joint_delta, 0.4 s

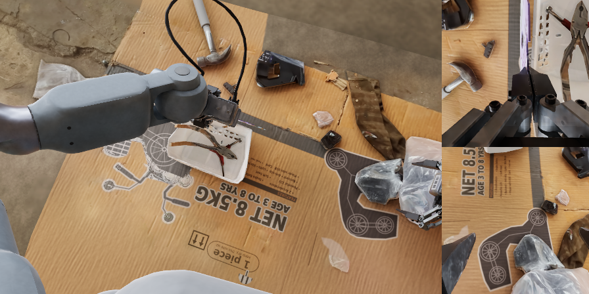R joints -54 25 4 90 13 3 -58, 426 -282 262, 24 60 -76, 97 -12 21, 100. L joints 9 -46 54 -91 6 39 42, 519 150 185, 34 -11 -93, -93 10 -35, 1. Camera 97 22 1197, 32 9 -94, 26 -97 0

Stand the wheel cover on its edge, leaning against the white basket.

R500500500500500500500501 L518495480506515499509525
